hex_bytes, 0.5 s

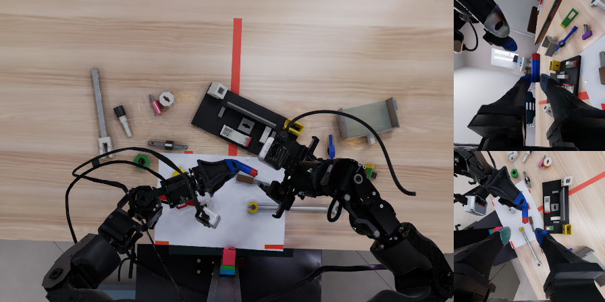R 79 999 28, -57 82 9, 46 23 85, 44. L 21 1053 44, 92 9 38, 2 96 -27, 16. Camera 1209, 0 100 7, 100 0 0

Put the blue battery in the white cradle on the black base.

80B80A8568077C97FF858800800800800800800FFF
